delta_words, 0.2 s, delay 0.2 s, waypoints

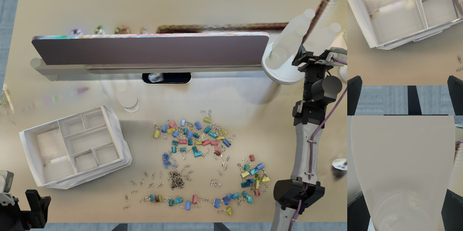R 481 761 429, 17 -10 98, 99 1 -17, 65. L -352 643 -54, 1 76 65, 100 -1 0, 87. Camera 1002, 1 97 24, 100 -1 0

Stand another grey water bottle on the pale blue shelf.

R left 1 up 2 tipaway 0 open 13 L near 1 tipaway 1
